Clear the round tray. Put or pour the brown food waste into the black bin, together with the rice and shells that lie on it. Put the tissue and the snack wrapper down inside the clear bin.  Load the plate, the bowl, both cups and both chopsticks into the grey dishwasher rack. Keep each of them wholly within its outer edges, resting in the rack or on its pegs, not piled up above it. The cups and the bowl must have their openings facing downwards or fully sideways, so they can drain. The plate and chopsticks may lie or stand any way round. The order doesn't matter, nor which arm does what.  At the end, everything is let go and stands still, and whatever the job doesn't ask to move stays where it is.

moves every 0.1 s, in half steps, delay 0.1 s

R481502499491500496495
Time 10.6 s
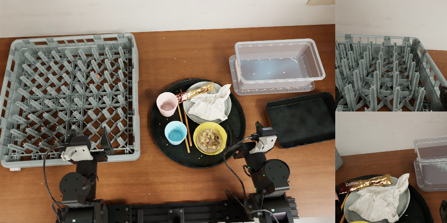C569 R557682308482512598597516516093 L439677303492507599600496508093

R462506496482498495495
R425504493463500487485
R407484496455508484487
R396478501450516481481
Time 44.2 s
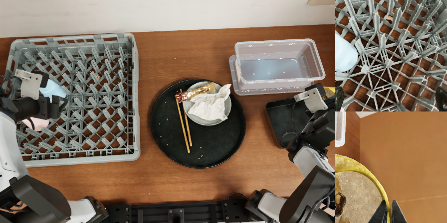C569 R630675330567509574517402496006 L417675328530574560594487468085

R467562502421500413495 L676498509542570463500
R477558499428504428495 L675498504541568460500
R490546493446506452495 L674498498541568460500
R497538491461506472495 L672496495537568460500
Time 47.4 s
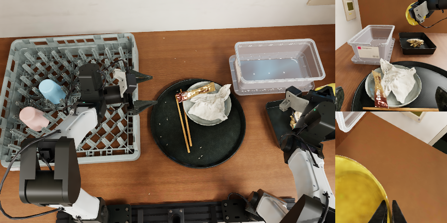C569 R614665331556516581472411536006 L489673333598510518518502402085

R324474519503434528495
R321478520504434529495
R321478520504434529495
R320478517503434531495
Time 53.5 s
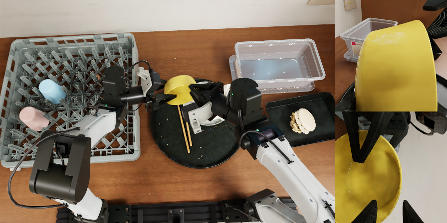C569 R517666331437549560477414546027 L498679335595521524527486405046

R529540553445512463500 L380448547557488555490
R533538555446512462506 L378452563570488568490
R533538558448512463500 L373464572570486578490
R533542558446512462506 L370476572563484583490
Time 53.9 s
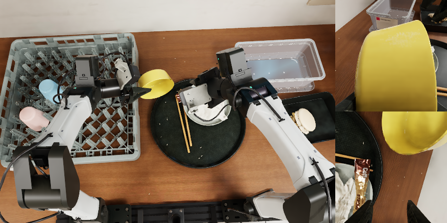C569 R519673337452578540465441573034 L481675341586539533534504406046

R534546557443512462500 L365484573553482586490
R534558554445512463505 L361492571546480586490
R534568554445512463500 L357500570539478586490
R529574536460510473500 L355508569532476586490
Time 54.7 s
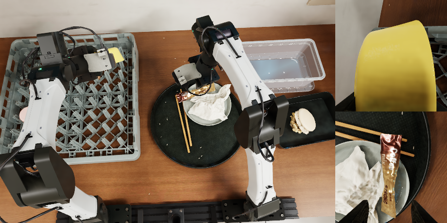C569 R523691348482598498459494591041 L440671364525566571519568429046

R518508498494506498500 L357532552519472573490
R517508497494506498500 L396554527507478550490
R517508497494506498500 L433582499494484530490
R514508497496506499500 L464576486488490514490
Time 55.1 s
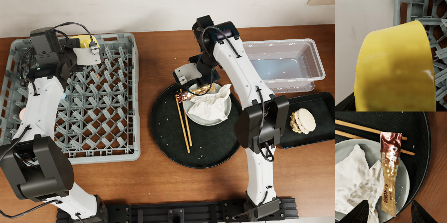C569 R524691348483598498460494591041 L424674372500560580504580440046

R509508497 L477554487490494508490
R504508493 L481530489494494506490
R503508492 L482524491495494504490
R501506496 L482524491496494502490
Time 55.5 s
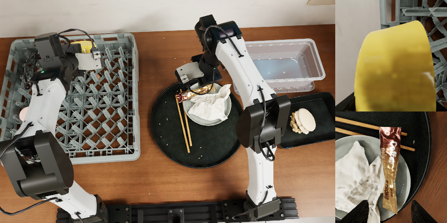C569 R525692349483598498461495592041 L423677372498562578503578438046

R501504496 L482524491496494502490
L487522491496496502490
L492514494
L497506498
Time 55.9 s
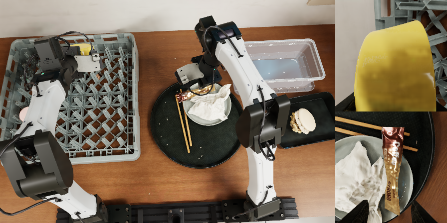C569 R525692348483599497461496592041 L421680371496563577503578437046

hold
hold
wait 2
R513504513500496500500 L502514501500500500505
R528510526500492500500 L502526501
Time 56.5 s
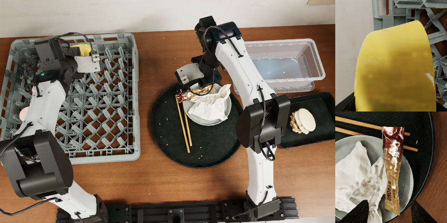C569 R526692348483599497462497592041 L421680371495563578503578438046

R535536538500490500500 L501546498
R532554543500486500500 L502558497
R513572528498486499500 L502564497
R498580521500488500500 L502562497
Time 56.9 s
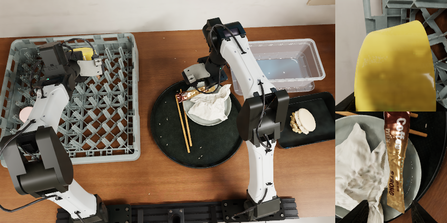C569 R532702352485598492461501592041 L421688371495562578503578438046

R494572506498490499500 L502556497
R494566498497492498500 L502550497
R494560498498494499500 L502542497
R496556499500494500500 L503536495
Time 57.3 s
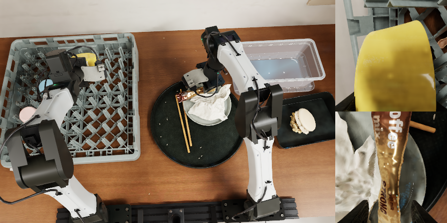C569 R532713353485598491459502591041 L421696371495562578503578438046

R496548499500494500500 L503524495
R494542498500494500500 L503514495
R496528499500494500500 L505512496
R496516499500494500500 L505512496
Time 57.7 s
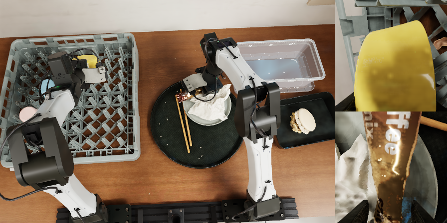C569 R532719353485598491459502591041 L421698371495562578503579438046

R494510501500494500500 L503512495
R494510501500494500500 L505510496
R494510501502494501500 L505510496497500498523
R494508501502494501500 L505510496497500498523
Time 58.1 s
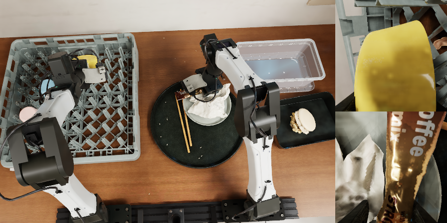C569 R532719353485598491459502591041 L421698371495562578503578438056

R496508499 L504506498497500498512
R497508501 L504504498
R500508500 L504504498
R500506500 L504504498
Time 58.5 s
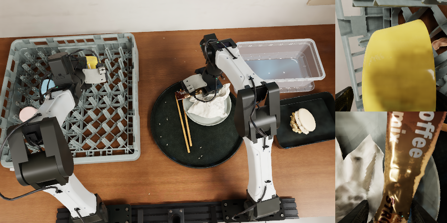C569 R532719353484598491457501590041 L421698371495562578503578438068

R501506498 L501490484
R501506498 L501476469
R501506498498500499495 L506460448
R501506498498500499495 L506444434
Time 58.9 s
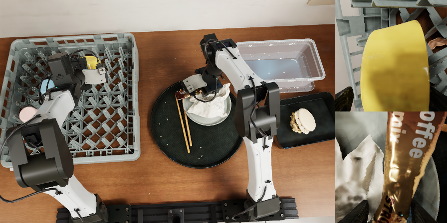C569 R532719353484598491457501590040 L421697367495564577504577436068

R501506498498500499490 L522420421
R501504498498500499490 L539400413506502502500
R501504498498500499490 L542386434515502503500
R500504500498500499490 L541386457519500503500
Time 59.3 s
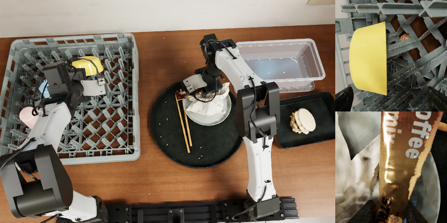C569 R532720353484598491457501590030 L425689352496568573505573432068

R500502500498500499490 L526426479515498503500
R502502501500500500490 L514460490511498502500
R501502503501500498490 L504474498508498503500
R499502502501500498495 L503472499509498504500
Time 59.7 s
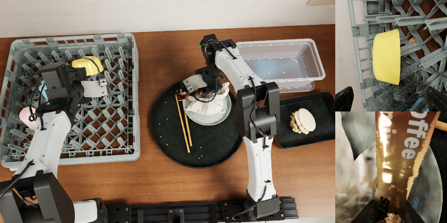C569 R532720353484598490457502590026 L429683349496566575504575434068

R502502501500500500495 L503468502509498504500
R502502501500500500495 L503468502511500502500
R502490501501500498505 L502470504511500502500
R499476502 L501476503508500503500
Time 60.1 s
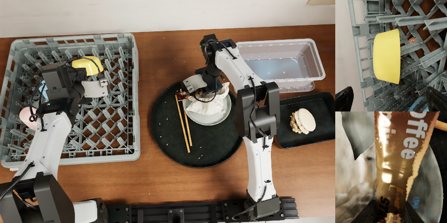C569 R532720353484598490457502590026 L429682349495565576504576435068

R501454503 L501488503
R500430507
R499390512511500502500
R497356519519502503500
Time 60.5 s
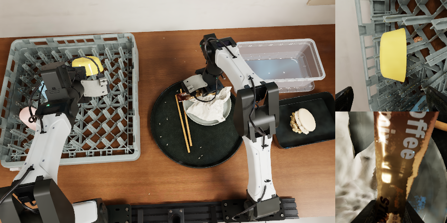C569 R533716351486598486457507590026 L429680349495564577504577436068

R497360519523502506500
R496368521524502507500
R497390515521502504500
R497404515521502504500
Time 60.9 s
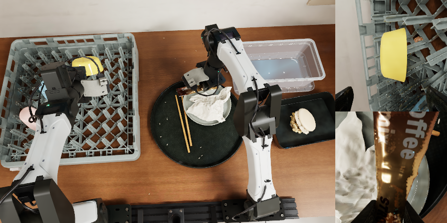C569 R532707352485598488457505590026 L429680349495564577504577437068

R498418511518502505500
R499422509517502504500
R499422509517500504500
R498424511518500505500
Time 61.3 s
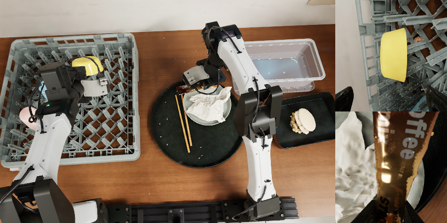C569 R532704353485598489457504590026 L429680349495564577504577437068

R497436508517500504500
R499448504512500503500
R501470503508502503500
R500492500
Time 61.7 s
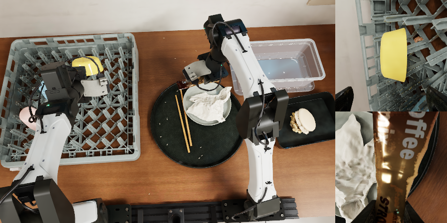C569 R532696354483598497457496590026 L429680349495564577504577437068

R499504497
R499508497
R499508497
R501508496
R501508496
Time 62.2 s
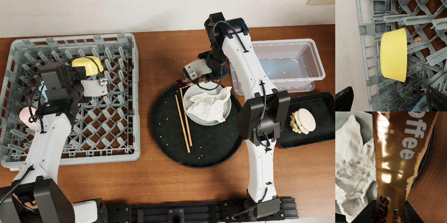C569 R532696354483598496457496590025 L429680349495564577504577437068

R499506497
hold
hold
R509494504506504502500
R521484509517506504500
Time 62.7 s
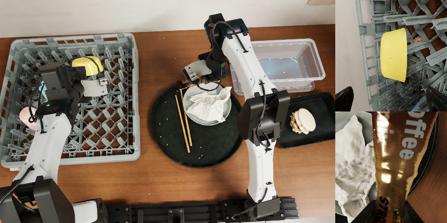C569 R532697354483598496457496590025 L429680349495564577504577437068

R558464522531514508500
R598444534543522512500
R636452548535526509500 L517502492499492494500
R650472549524524504500 L534504484495482489500
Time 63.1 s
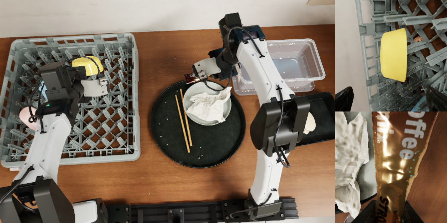C569 R545689360479596520469474591025 L430680349495564577503577436068

R648498556517520504500 L575510463489460473500
R645508556515518503500 L601516442482438462500
R645508561515518503500 L617516433481420453495
R645510570515518503500 L613512436483406453495
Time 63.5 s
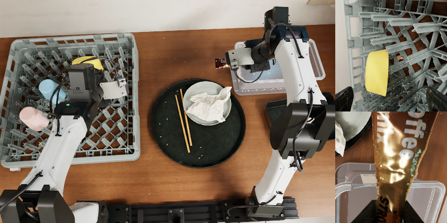C569 R572686368482592534485464592025 L450684340493575566523566428066

R644514569515514503500 L609498445489396452491
R641518566512512503500 L610504451490392450494
R629528548508506503500 L613514450490390450494
R617538530 L620516453491388448500
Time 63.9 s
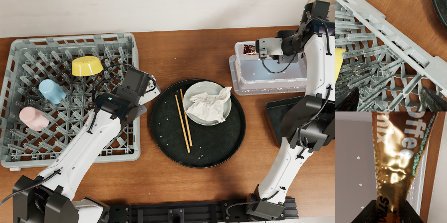C569 R597686378486589544496455589025 L473684329483585549562548438056

R572572514492494504500 L628516453492390447494
R538596511488492504500 L633520452491390446500
R510616507484492506500 L638524445486392445494
R498622506481492507500 L644528440482396445500
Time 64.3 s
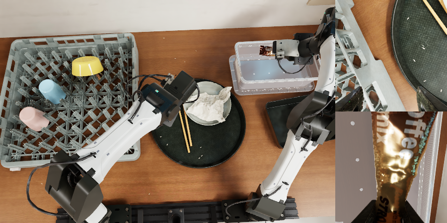C569 R607695379485590540498459591025 L496685320484592535592527472048

R497622505481494507500 L628552441480406451500
R497628501481494507500 L610576446478416457500
R498608503488496504500 L562586465482440473500
R497590501493496503500 L528582480487460487500
